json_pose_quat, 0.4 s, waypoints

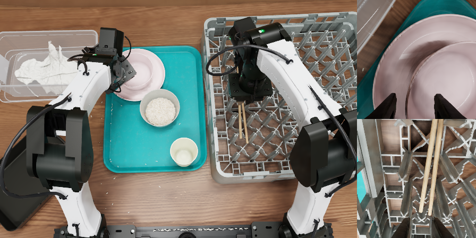R 345 -143 142, -12 0 -99, 3 -100 -1, 19. L 461 212 68, 36 6 -93, 56 -81 17, 34. Camera 30 33 914, 33 0 -95, -2 -100 -1
{"right": {"position": [0.345, -0.143, 0.142], "rotation": [0.003, -0.998, -0.013, 0.061], "gripper": 0.019}, "left": {"position": [0.461, 0.212, 0.068], "rotation": [0.028, 0.934, 0.304, 0.186], "gripper": 0.034}}

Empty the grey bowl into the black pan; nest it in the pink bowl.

{"left": {"position": [0.444, 0.206, 0.128], "rotation": [0.035, 0.939, 0.274, 0.204]}}
